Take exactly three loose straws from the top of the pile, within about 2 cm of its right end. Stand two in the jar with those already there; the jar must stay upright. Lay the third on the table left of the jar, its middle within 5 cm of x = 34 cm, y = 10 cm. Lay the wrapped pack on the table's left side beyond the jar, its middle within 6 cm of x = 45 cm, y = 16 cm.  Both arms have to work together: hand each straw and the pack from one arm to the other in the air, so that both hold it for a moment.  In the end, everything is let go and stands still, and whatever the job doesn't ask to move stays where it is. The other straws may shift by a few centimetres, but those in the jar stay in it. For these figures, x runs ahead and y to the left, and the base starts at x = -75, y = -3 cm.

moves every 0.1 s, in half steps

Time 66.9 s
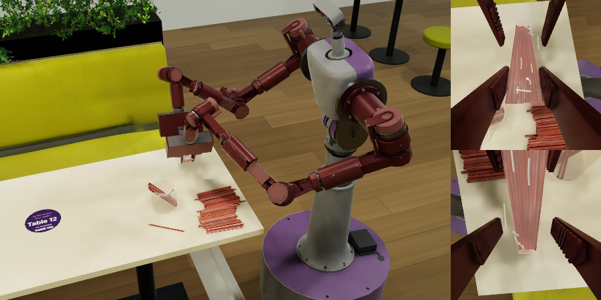C535 R460793661508594467403499474060e514777727 L465788647487587548597500525035e544762564 E500536

R499500506 L510480467
R497496512 L502470426503488503500
R496494517 L492462391507478506500
R495494521 L472472378510464509500
R495494521 L454488376512454509500
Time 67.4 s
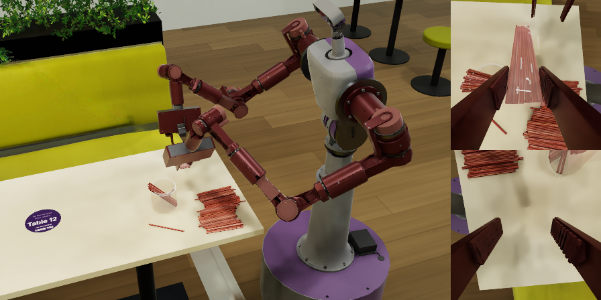C535 R459792665508594467403499474060e513777728 L461780623473583549589503545035e549766550 E500536

R493494521 L449494372514452512500
R493494519 L451492373514450512500
R495494519e500500500 L453494371514450512500
R495494521e500500500 L452492375514452512500
R495494519 L452506377512452509500
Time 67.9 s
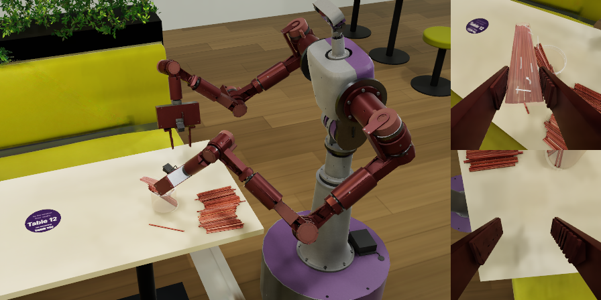C535 R457790671508594467403499474060e512776730 L447778590443572539559502581035e562775538 E500536

R495496519 L451518379512450509500
R495494519 L465566409507454504500
R495494521 L474608438500458498500
R495494521 L482626456499464496500
R493494519 L485630469498468493500
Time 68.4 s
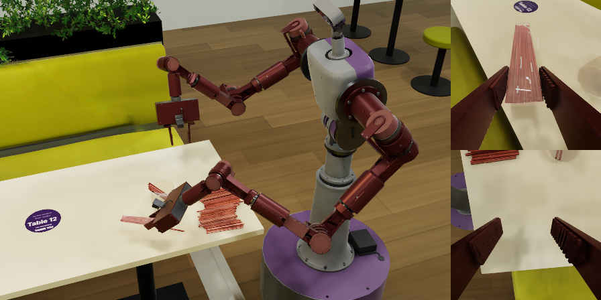C535 R456789676508594467403500474060e511776733 L438800568430570515521500598035e572784539 E500536

R494496515 L491606479498474493500e517532541
R497498514 L493576486499482496500e510524533
R498498508 L496548491500490498500
L499526498500496498500
L499510498
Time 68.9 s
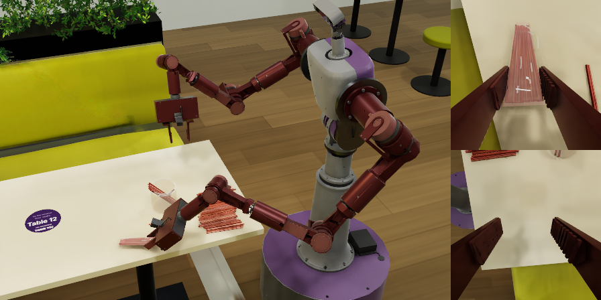C535 R455788678508594467403500474060e510776734 L437815566431572506509500600036e575789545 E500536

hold
hold
hold
L502500500500500500521
L502502500500500500521
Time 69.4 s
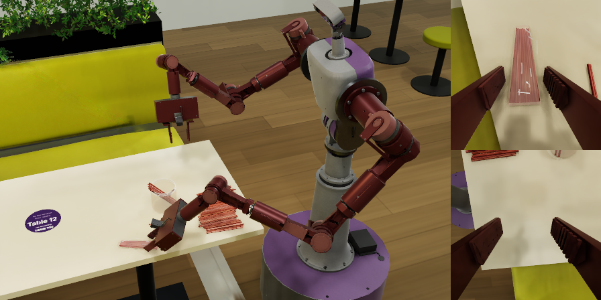C535 R455788678508594467403500474060e510776734 L437815565431572506509500600053e575789545 E500536

L500502500500500500506
hold
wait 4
L504488501
L508476500
L517450498
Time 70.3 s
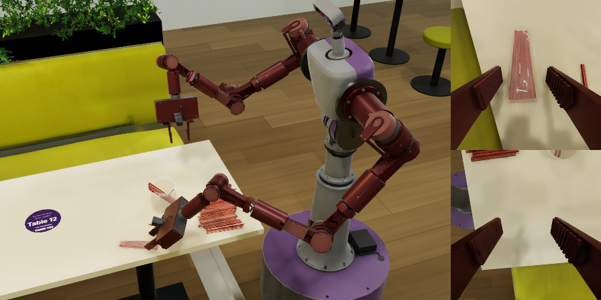C535 R456788678508594467403500474060e510776734 L438812566432573507509500600056e575789545 E500536

L525426498
L521434497
L516452496
L509472498
L506488499
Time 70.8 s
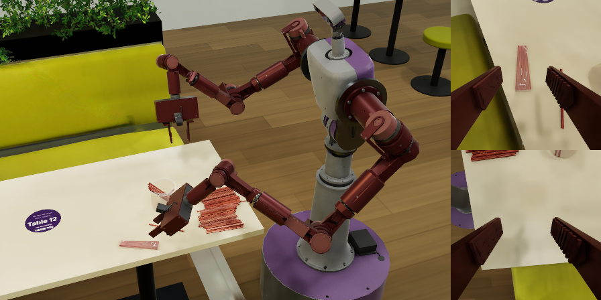C535 R456788678508594467403500474060e510776734 L443799566431572507509500600056e573787542 E500536

L502496500
hold
hold
hold
hold
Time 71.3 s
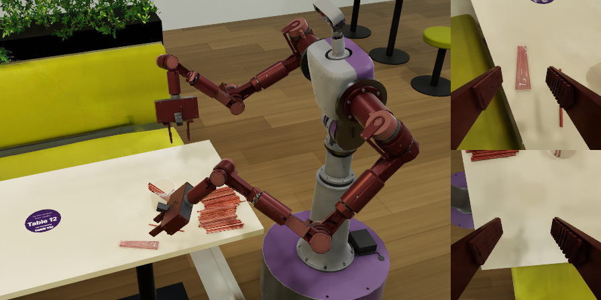C535 R456788678508594467403500474060e510776734 L443798566431572507509500600056e573787542 E500536

hold
hold
hold
hold
hold
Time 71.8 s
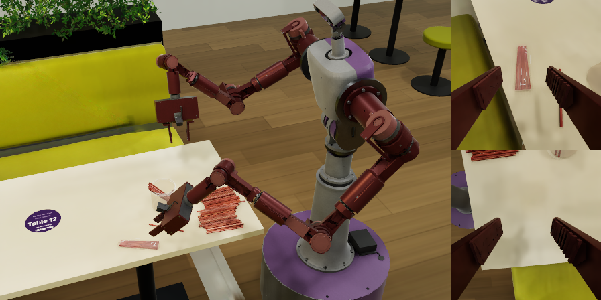C535 R456788678508594467403500474060e510776734 L443798566431572507509500600056e573787542 E500536

hold
hold
hold
hold
hold
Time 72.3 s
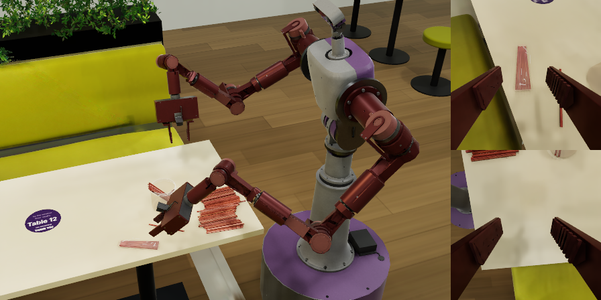C535 R456788678508594467403500474060e510776734 L443798566431572507509500600056e573787542 E500536

done
